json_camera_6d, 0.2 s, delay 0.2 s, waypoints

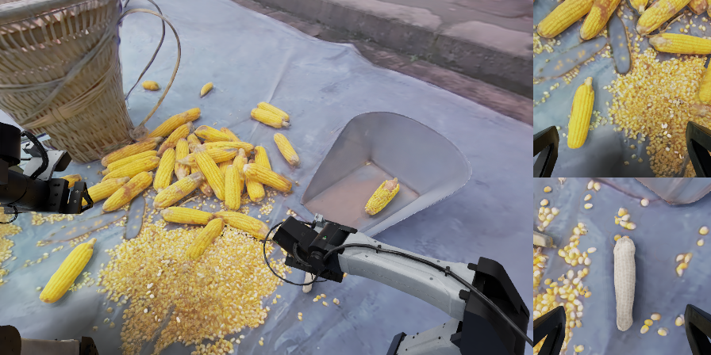R 126 216 735, 13 28 95, 95 25 -20, 93. L -446 57 620, -3 28 96, 100 1 3, 98. Camera 798, 2 -70 -72
{"right": {"position": [0.126, 0.216, 0.735], "rotation": [0.294, -0.927, 0.234, 0.947, 0.250, -0.201], "gripper": 0.093}, "left": {"position": [-0.446, 0.057, 0.620], "rotation": [-0.001, -0.961, 0.276, 1.000, 0.007, 0.029], "gripper": 0.098}}

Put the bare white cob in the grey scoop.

{"right": {"position": [0.133, 0.224, 0.735], "rotation": [0.282, -0.932, 0.228, 0.947, 0.233, -0.220], "gripper": 0.093}, "left": {"position": [-0.446, 0.057, 0.620], "rotation": [-0.001, -0.962, 0.275, 1.000, 0.007, 0.028], "gripper": 0.098}}
